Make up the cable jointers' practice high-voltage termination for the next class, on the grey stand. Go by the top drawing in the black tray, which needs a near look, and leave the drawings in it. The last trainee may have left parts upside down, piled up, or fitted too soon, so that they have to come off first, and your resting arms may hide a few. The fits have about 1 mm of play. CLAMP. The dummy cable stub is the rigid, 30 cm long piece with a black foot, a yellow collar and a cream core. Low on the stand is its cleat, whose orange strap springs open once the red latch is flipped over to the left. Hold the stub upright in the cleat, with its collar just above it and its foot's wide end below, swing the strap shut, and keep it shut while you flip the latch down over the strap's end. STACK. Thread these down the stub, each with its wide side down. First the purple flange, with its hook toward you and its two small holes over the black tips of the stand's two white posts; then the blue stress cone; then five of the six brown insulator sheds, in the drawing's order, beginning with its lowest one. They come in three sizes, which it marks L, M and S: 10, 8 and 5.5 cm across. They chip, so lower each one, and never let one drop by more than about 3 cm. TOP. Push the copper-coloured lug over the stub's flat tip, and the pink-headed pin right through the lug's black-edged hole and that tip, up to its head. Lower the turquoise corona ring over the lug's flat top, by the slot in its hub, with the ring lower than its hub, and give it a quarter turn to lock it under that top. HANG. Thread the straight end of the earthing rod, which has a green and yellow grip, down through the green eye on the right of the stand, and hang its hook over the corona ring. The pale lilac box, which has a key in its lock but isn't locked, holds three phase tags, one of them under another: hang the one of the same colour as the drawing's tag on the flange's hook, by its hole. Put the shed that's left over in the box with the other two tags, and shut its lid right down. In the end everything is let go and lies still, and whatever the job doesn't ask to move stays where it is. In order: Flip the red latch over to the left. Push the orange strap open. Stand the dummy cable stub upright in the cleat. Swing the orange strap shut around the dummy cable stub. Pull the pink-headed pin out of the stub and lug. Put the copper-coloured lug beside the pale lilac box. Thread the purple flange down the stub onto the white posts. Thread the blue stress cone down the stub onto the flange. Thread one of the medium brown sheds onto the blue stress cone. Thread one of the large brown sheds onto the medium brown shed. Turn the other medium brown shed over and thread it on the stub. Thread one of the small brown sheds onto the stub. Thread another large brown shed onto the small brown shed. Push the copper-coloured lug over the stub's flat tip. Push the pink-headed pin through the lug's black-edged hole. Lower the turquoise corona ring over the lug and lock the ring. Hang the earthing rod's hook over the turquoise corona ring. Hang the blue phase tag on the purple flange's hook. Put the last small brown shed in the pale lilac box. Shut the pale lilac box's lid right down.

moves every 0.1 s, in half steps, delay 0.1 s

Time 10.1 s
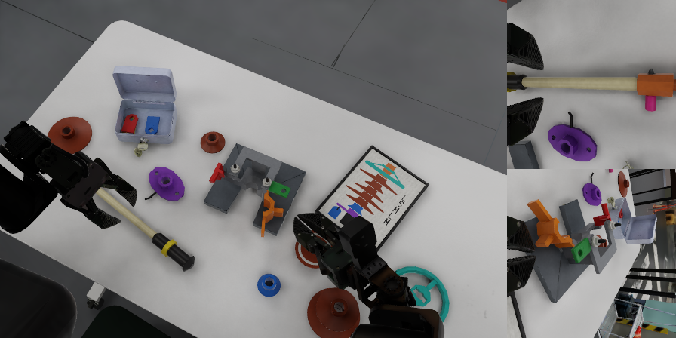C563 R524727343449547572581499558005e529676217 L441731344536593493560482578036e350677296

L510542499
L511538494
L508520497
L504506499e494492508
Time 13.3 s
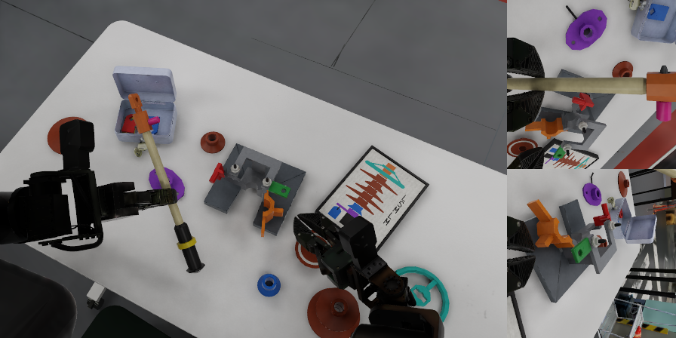C563 R524727343449547572581499558005e529676217 L466709345552575540584447490016e346665313

L545470501544536497490
L541472503544536497490
L541472503546536499490
L541472503546534499490
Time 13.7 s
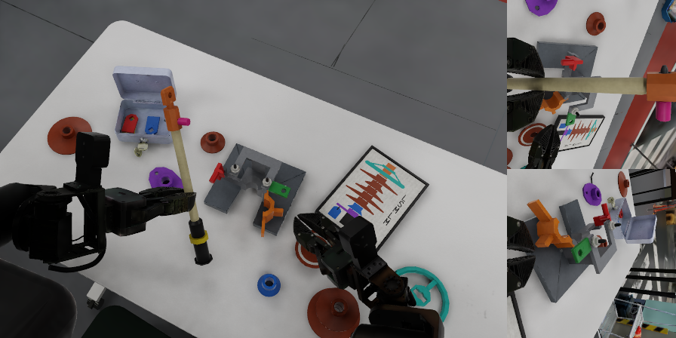C563 R524727343449547572581499558005e529676217 L476703344566559546574455450016e346663316

L543472502544536497490
L544472504546536499490
L541474507546534499490
L544478504544534497490
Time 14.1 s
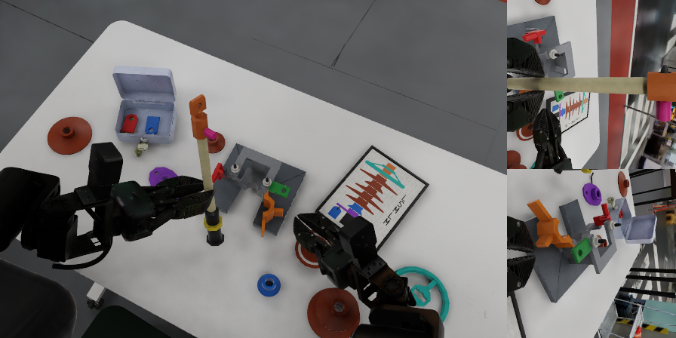C563 R524727343449547572581499558005e529676217 L485696344580542543556477420016e347661319

L537498510538528499490
L534518513532524500490
L522536515517514500490
L510544518
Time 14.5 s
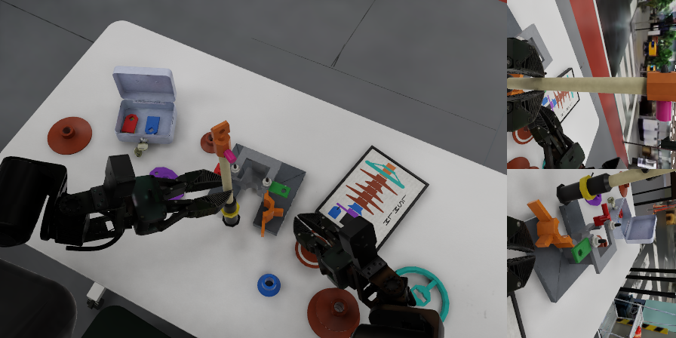C563 R524727343449547572581499558005e529676217 L493697345588531535537499407016e350661321

L506526511
L501510504
hold
hold
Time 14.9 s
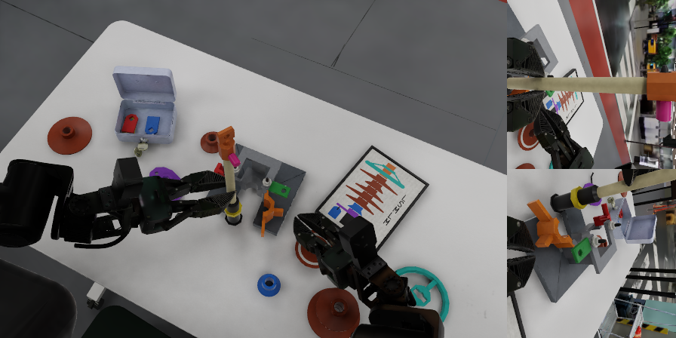C563 R524727343449547572581499558005e529676217 L493702347588531535537500407016e352663320

hold
R497504510500504500500 L515500518
R495506521501508502500 L527500535
R488506527499508503500 L531496546
R488508527498510501500 L529494547
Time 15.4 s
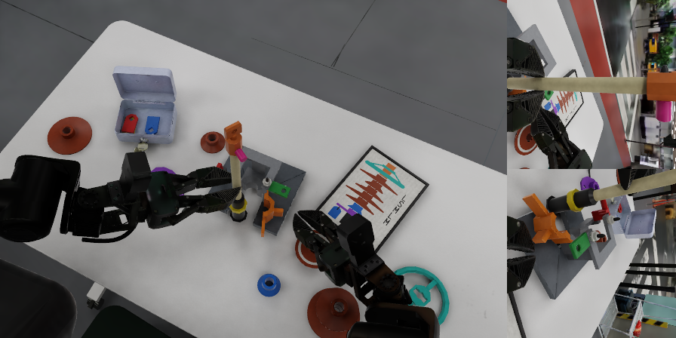C563 R524728345451547574583500555005e528677218 L497703350589531535537499407016e354664321

R488506527500508500500 L521496535
R483506525501506502500 L514494527
R480510522 L509496520
R476512517 L509494520
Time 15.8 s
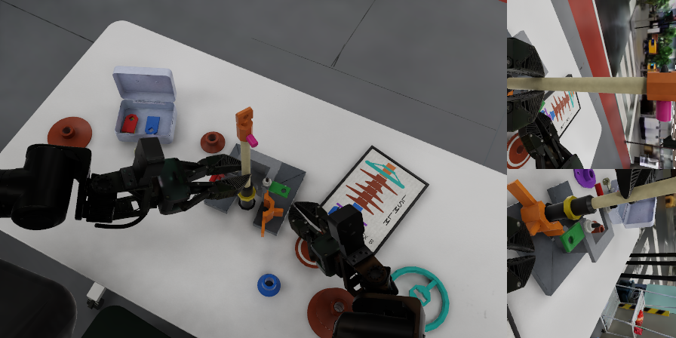C563 R522729351456547576586500550005e526678220 L500703356588531535537500407016e359665323

R484508508 L509494520
R491504503 L509494520
R492502501 L505494515
R492502501 L503494509
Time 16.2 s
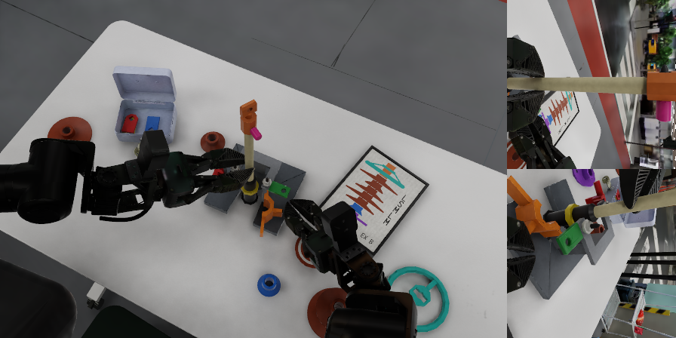C563 R521730352456547577587500550005e525679222 L502703359588531535537500407016e360665324

R492502501 L501494504
R492502501 L501494504
R494500500 L501496504
L501494504
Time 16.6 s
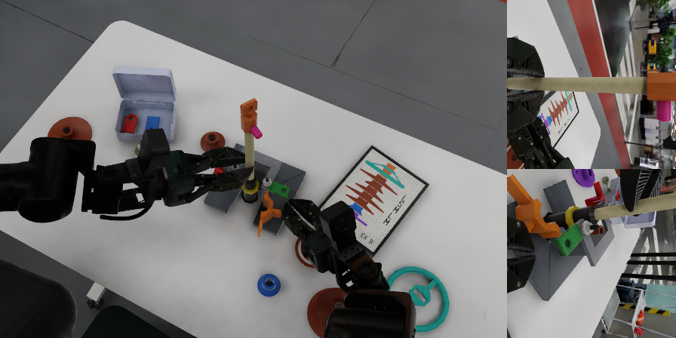C563 R520730352456547576587500550005e525679222 L502703360588531535537500407016e360665324

L501496504
L501496504
hold
hold
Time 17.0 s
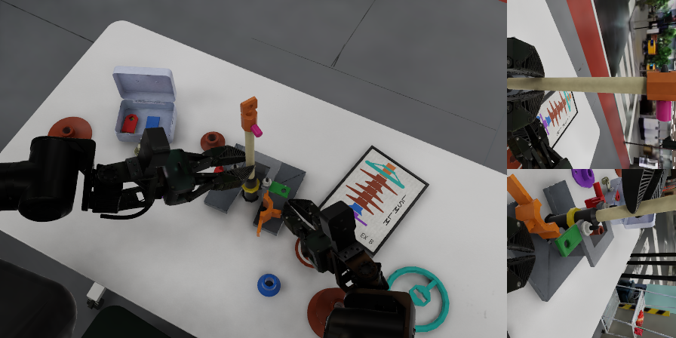C563 R520730352456547576587500550005e524679222 L502702360589531535537500407016e360665324

hold
hold
R486502490
R471502478
R464502475
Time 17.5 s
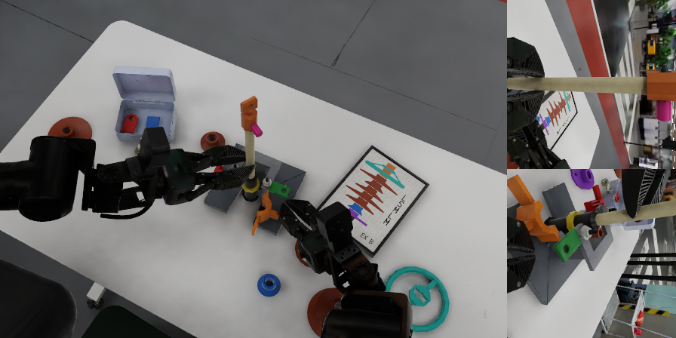C563 R517730351456547577587500550005e524680221 L502702360589531535537500407016e361665324

R465502478
R464500487
R461502492
R458502500
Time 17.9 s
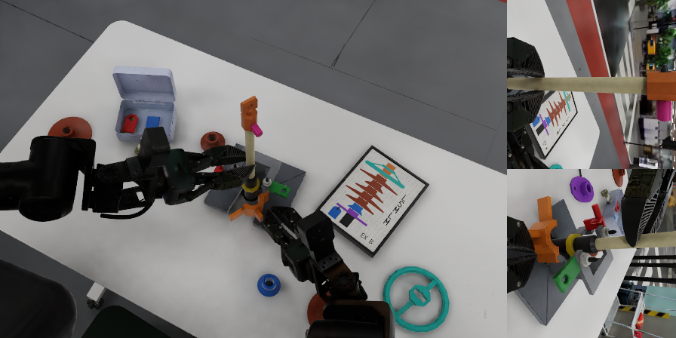C563 R510730348456547577587500550005e521681216 L502702360589531535537500407016e361665324

R456502507
R457502515
R460500520
R477496514
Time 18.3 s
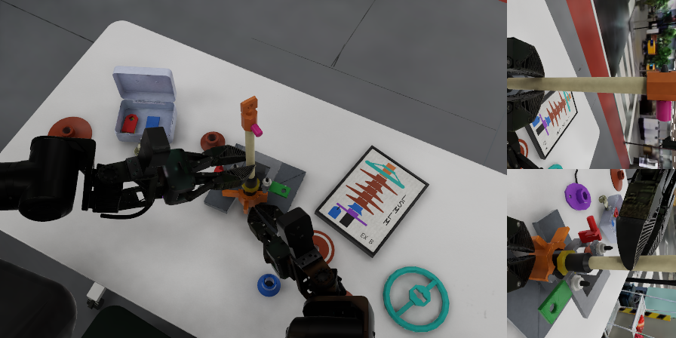C563 R502731350456547577587500550004e518683217 L502702360589531535537500407016e361665324

R489496506
R496498501
R496498501
hold
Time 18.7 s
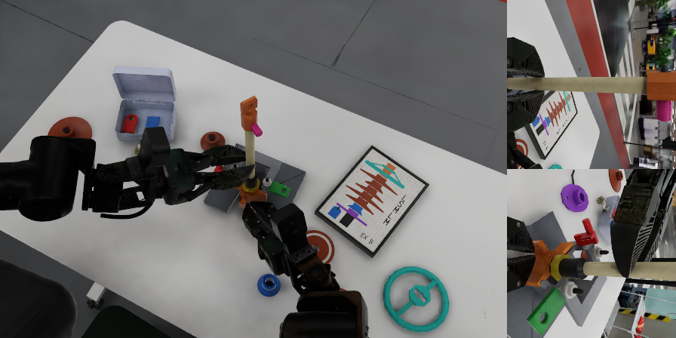C563 R500731351456547576587500550004e518683218 L502702360588531535537500407016e361665324

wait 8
R502498499
hold
R504498499
R504498499
R504498499
R506498498
R506498498
R506500498
R504502501
R504502501
